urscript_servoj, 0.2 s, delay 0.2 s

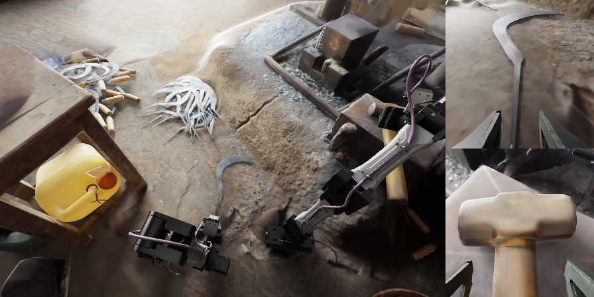R joints -49 102 130 -74 -25 -26, 274 -575 402, 69 -33 -65, -41 -91 4, 70. L joints -100 102 22 -14 -71 -95, 92 41 35, 90 -31 -32, -32 -95 1, 28. Camera -141 17 939, 54 -3 -84, -7 -100 -1
servoj([-0.8522, 1.7725, 2.2726, -1.2940, -0.4403, -0.4545]) # right
rq_move(55) # right
servoj([-1.7395, 1.7746, 0.3765, -0.2447, -1.2418, -1.6549]) # left
rq_move(174) # left

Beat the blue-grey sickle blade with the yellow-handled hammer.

servoj([-0.9527, 1.6409, 2.2160, -1.3191, -0.5639, -0.4852]) # right
rq_move(37) # right
servoj([-1.7851, 1.5637, 0.4634, -0.7002, -1.2394, -1.8030]) # left
rq_move(154) # left
